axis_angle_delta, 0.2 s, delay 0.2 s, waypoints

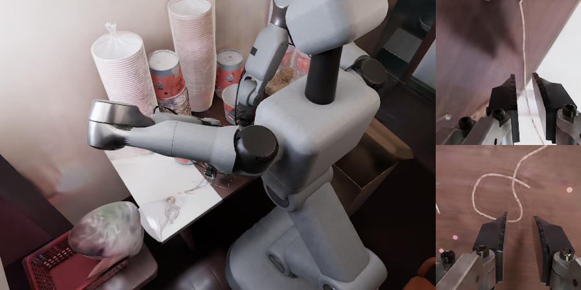R 289 -46 33, 0 0 -100, 100 7 0, 22. L 226 173 34, 0 0 -100, -54 84 0, 13. Camera -283 525 1088, 48 -36 -80, -61 -79 -1

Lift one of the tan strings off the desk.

right position: 0.0 0.1 -1.1; rotation: -0.32 -0.56 0.76 0.1; gripper: 2.1
left position: -0.5 -0.1 -1.3; rotation: 0.14 0.33 -0.93 0.5; gripper: 1.2
